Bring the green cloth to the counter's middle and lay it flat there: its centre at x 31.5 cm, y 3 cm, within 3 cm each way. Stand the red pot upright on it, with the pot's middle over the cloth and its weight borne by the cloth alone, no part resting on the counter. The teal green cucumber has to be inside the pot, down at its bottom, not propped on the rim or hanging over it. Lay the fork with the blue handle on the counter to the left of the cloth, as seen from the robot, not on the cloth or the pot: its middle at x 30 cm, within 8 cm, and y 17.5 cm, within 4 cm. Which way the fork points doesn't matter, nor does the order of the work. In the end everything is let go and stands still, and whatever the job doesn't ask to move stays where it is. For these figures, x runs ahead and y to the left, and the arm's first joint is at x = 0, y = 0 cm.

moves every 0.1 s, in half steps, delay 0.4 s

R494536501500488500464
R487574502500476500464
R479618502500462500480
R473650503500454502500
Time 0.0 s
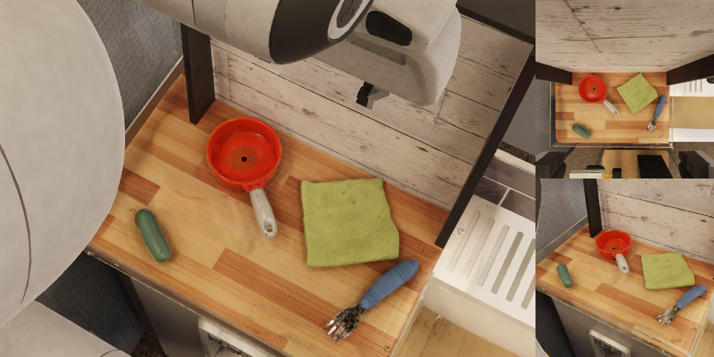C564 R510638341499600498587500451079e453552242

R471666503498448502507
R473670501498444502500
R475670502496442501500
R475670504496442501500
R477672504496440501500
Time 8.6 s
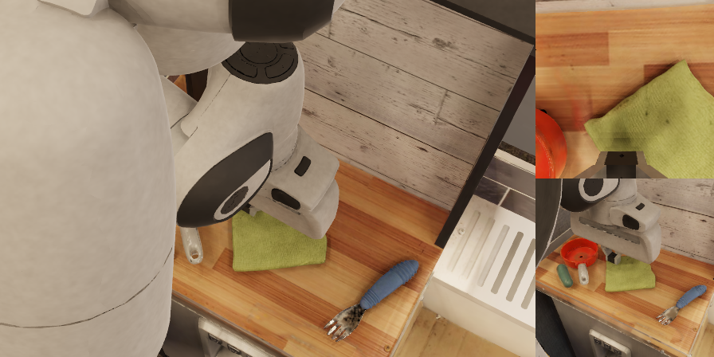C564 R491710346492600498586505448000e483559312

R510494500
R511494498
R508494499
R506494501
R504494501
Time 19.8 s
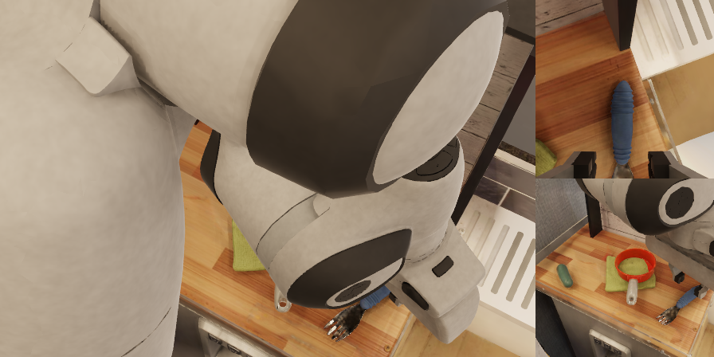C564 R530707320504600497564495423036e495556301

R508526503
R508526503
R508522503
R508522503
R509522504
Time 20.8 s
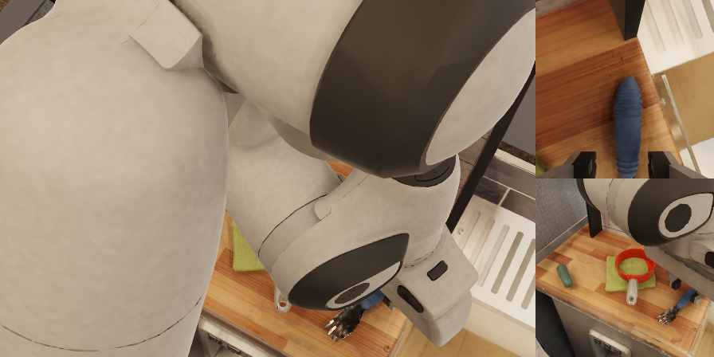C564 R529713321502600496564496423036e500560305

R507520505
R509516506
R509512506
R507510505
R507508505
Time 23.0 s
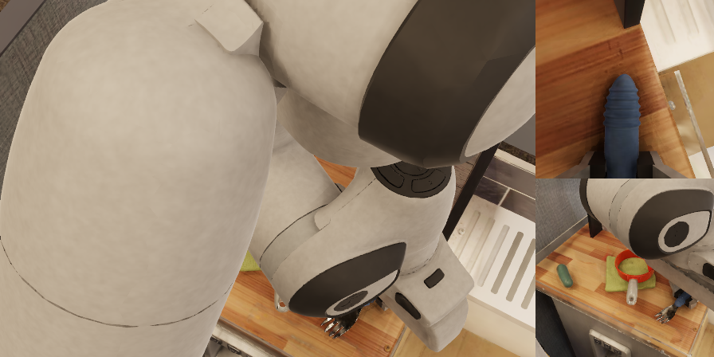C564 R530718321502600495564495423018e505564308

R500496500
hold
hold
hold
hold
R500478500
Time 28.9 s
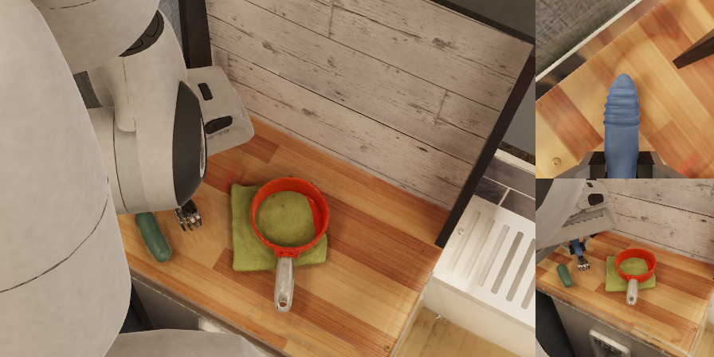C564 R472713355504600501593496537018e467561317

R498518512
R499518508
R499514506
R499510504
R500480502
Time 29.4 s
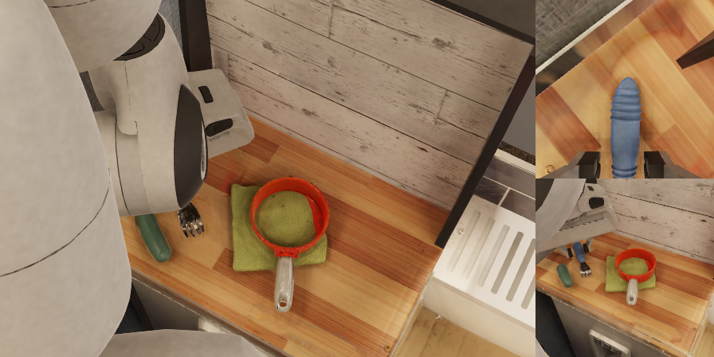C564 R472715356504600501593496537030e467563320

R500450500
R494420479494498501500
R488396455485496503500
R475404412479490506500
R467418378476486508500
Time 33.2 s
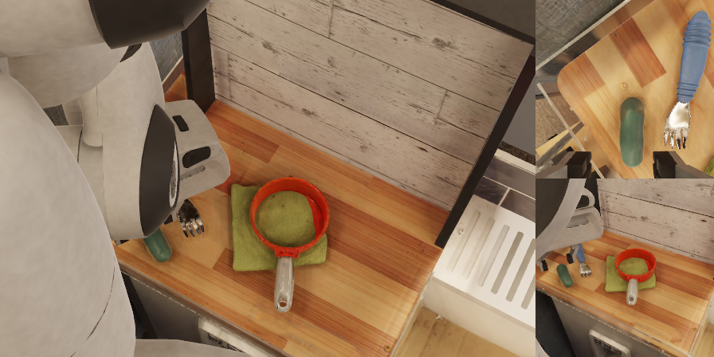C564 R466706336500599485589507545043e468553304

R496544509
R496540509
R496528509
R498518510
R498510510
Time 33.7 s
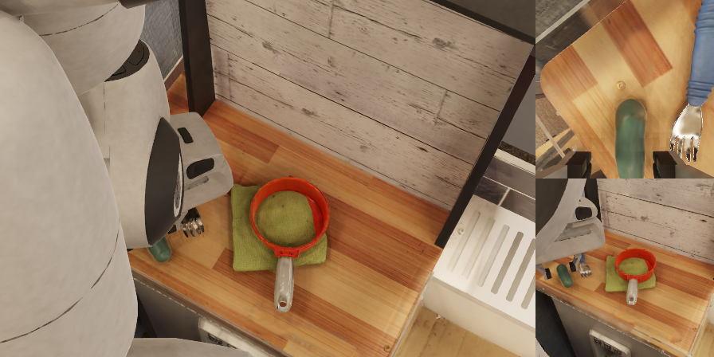C564 R466713336500599485589507545043e468557311

R498506510
R496504509504500501495
R496502509504500501495
R497502508504500501494
R497502506502500500494
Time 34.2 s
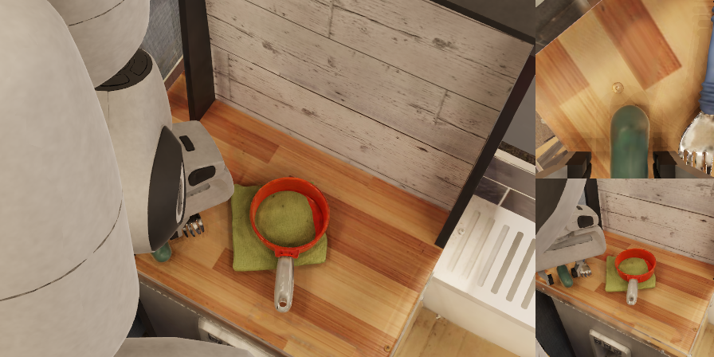C564 R466716336500599484589507545043e468560316

R498502502502500500495
R498502500500502500494
R500500500500502500494
R500500500500502500494
R500500500500502500495
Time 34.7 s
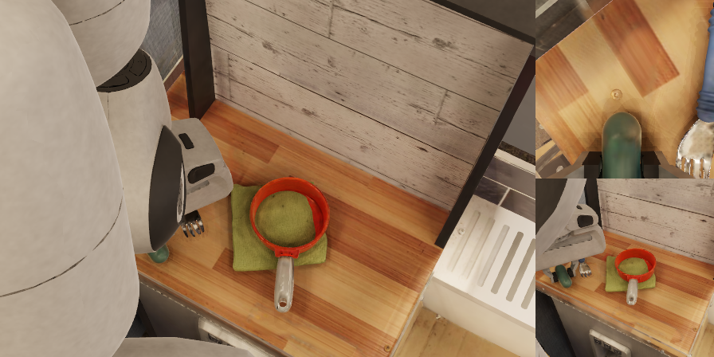C564 R466716337500599486589507546026e468561317

R500500500500502500495
R500476500500500500507
R500452500
R524418502500514500500
R546388502500528500500
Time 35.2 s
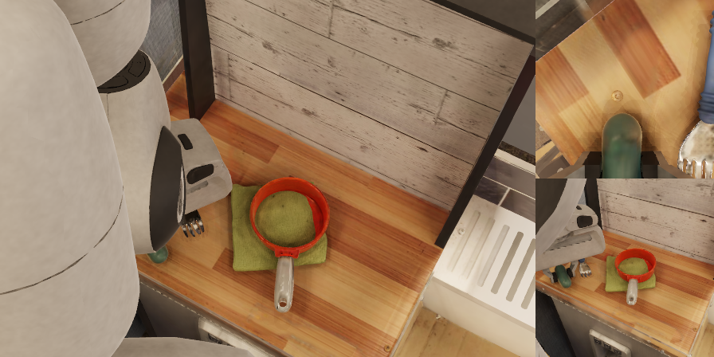C564 R466716337500599486589507545024e469560316

R591394504502540500500
R626412502502546500500
R645444498502548500500
R653468497500548502500
R630498499497544504500
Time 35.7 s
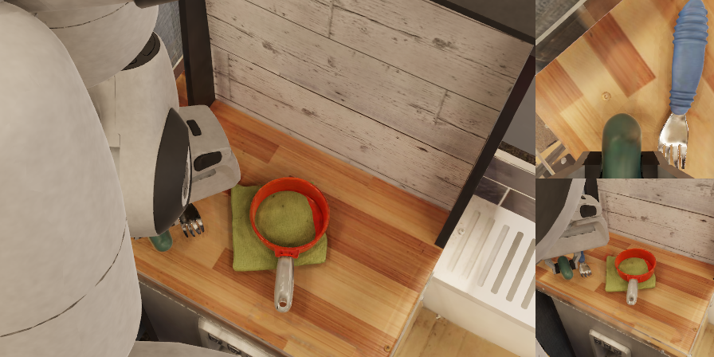C564 R471708340498599486593507535024e472556309

R607520505497538506500
R560522505497522506500
R526522503495510505500
R504514503495502503500
R495506503
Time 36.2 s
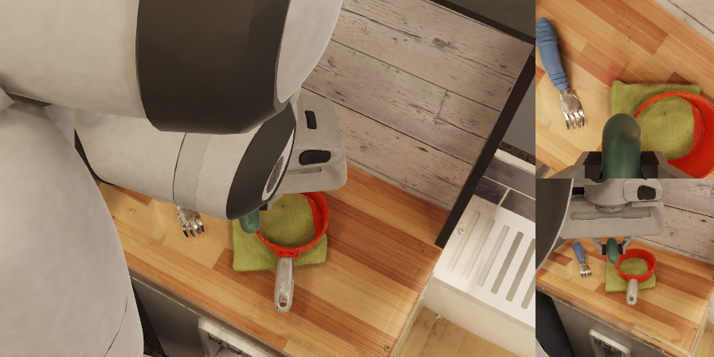C564 R498702341496599489600505504024e479552299

R493500503
R494496501
R494496501
R496496499
R498496500
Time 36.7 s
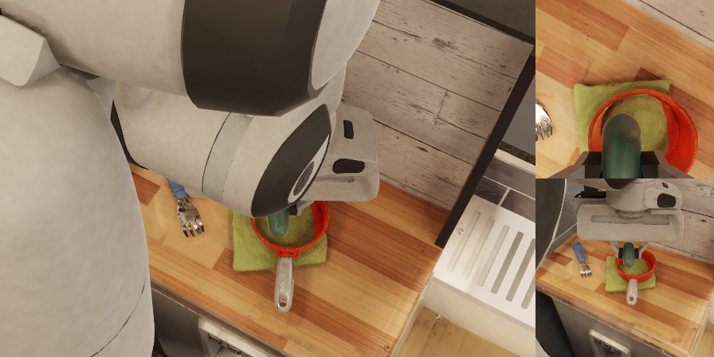C564 R502705341494599488600506499024e483554303

R500496498
R500496498
R500496498
hold
hold
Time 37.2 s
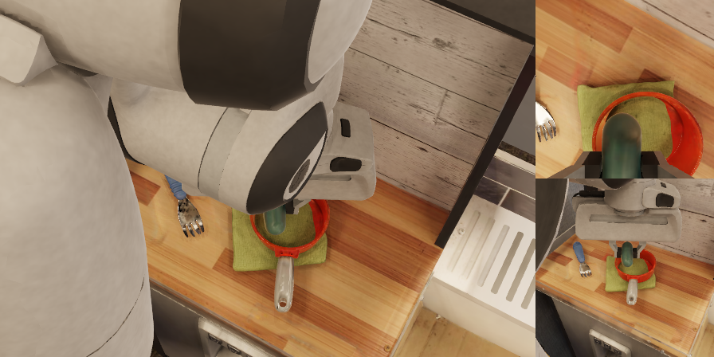C564 R501705341494599487600506499024e482554303

hold
hold
hold
hold
hold
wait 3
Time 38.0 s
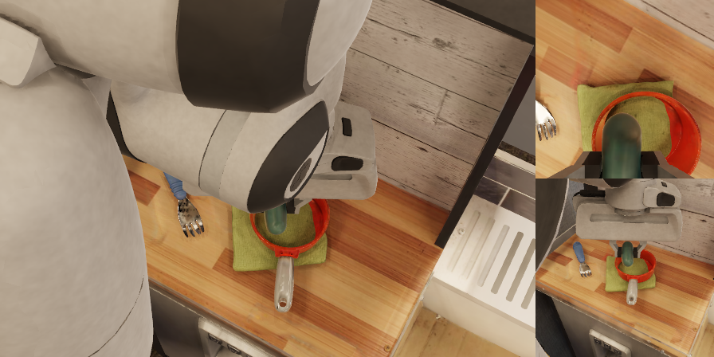C564 R502705341493599487600507500024e482554303

R516502503
R535504508
R533504508
R527506509
R517508507
R511508506
R509524506499498496500
R509538506499498492500
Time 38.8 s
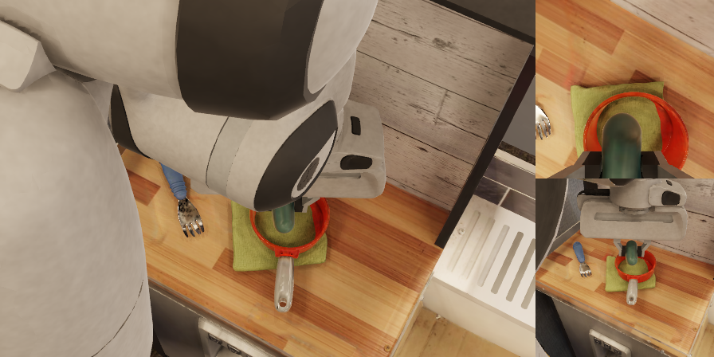C564 R504704342493599488600507499024e483554302

R509548506498498487500
R507556507499500486500
R503552509501500486500
R502546511500500488500
R504536511500500490500
R504526511501502494500
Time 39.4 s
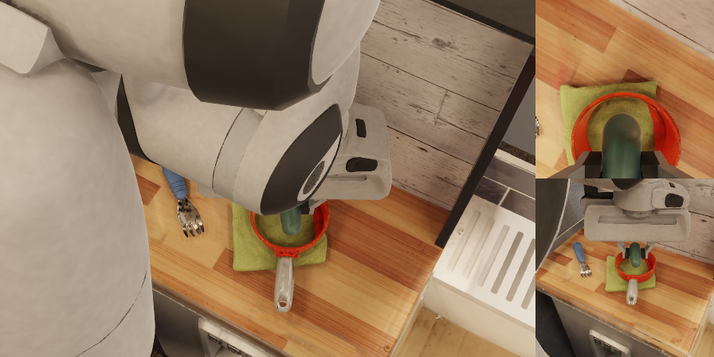C564 R506707341496599488600504500024e483555305

R504520511501502494514
R504516509503502496510
R504514509503502496506
R503514509
R503514507
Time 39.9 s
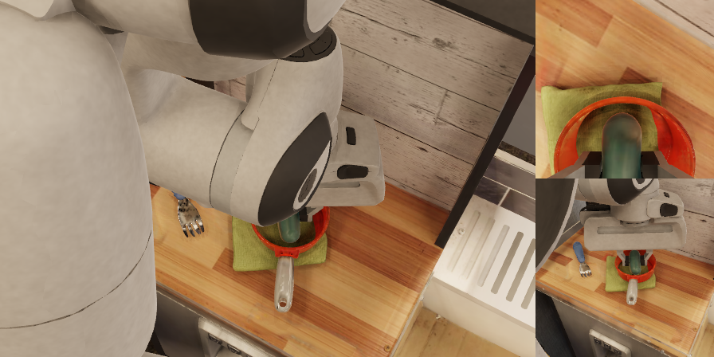C564 R506711341500599487600500501026e483558311

R501512504
R502508502
hold
R500474500
R498448500
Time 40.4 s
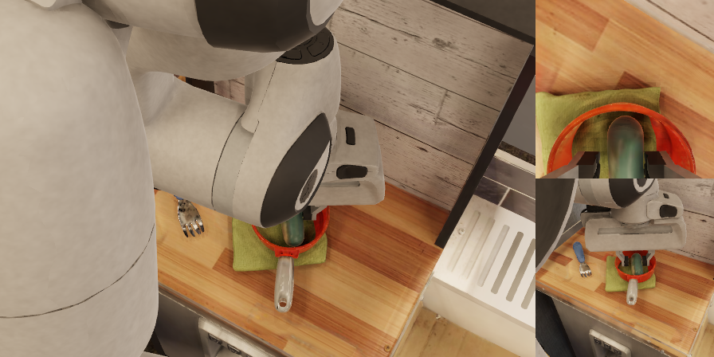C564 R506713342501599488600499500031e483559313

R494410499
R484376497499500506500
R460352497498500510500
R436340493500500512500
R421350488502500513540
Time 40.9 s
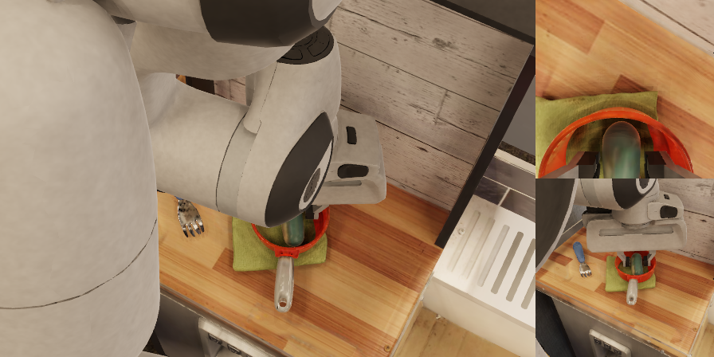C564 R507711343502599488600498500031e482558309

R416364483502500513540
R433404478502500511533
R452442475501500508511
R466470474501500506505
R476486475
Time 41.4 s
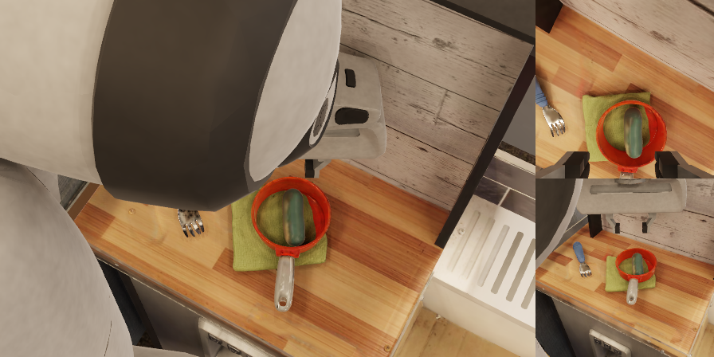C564 R502689347499599486600501500067e477548289

R477492480
R481492482
R482490487
R485490491
R491492496
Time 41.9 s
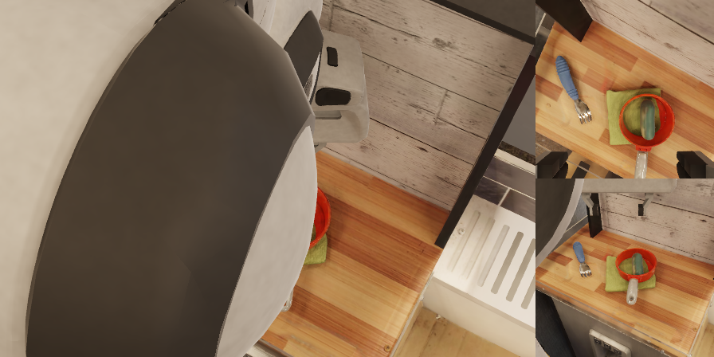C564 R498683345497599487600503499076e475546276

R494496499
hold
hold
R502504500
R504504501
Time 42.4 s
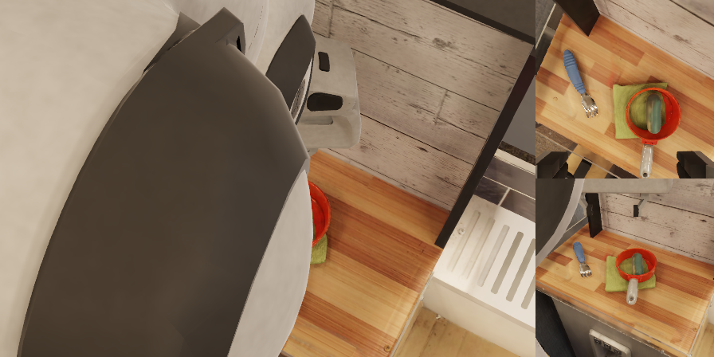C564 R495681343496599487600504500076e475546273

R504504501
R504504501
R504502503
R504502503
R502502502
R502502502
R502502502
R502502502
R502502502
R502502502
R503500505
R501500504
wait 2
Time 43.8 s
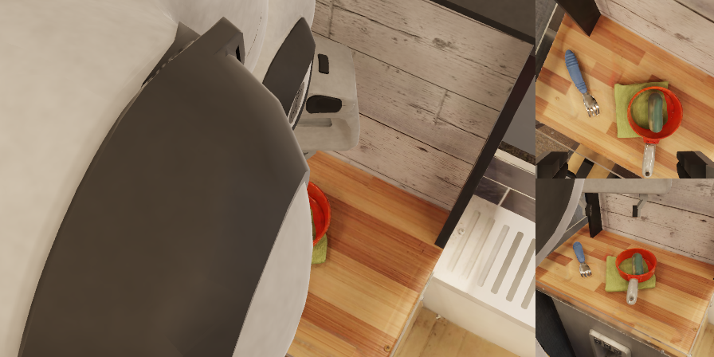C564 R495681343495599487600505499076e475546272

hold
hold
hold
hold
hold
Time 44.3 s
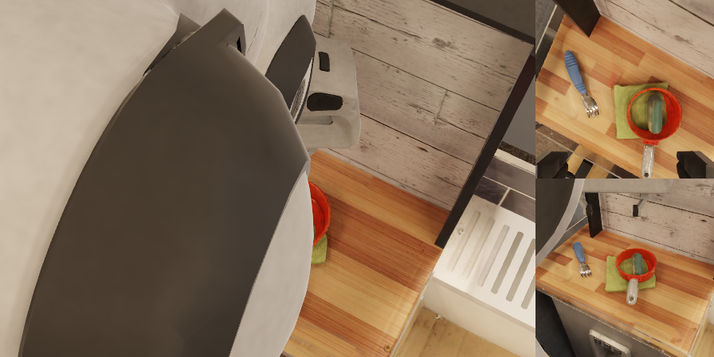C564 R495681344495599487600505500076e475546273

hold
hold
hold
hold
hold
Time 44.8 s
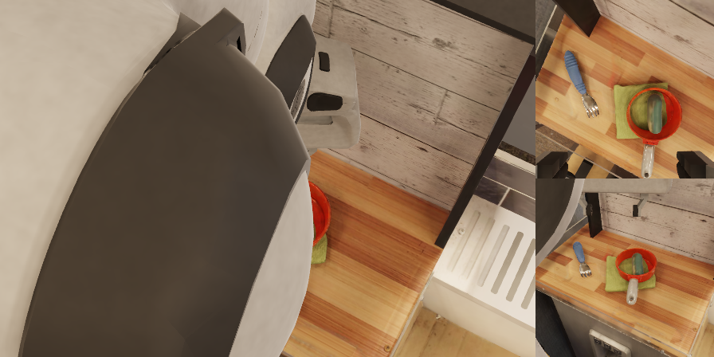C564 R495681344495599487600505500076e475546273

hold
hold
hold
hold
hold
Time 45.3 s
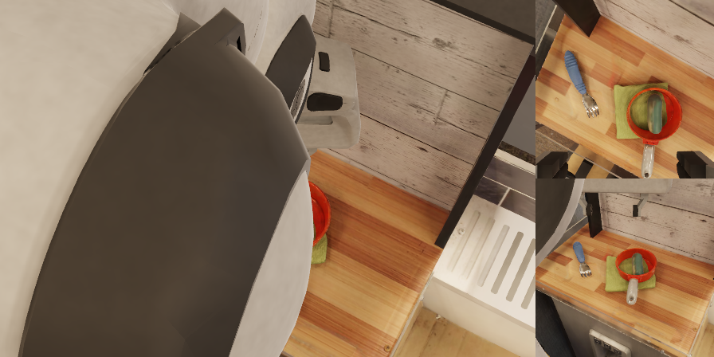C564 R495681344495599487600505500076e475546273

done
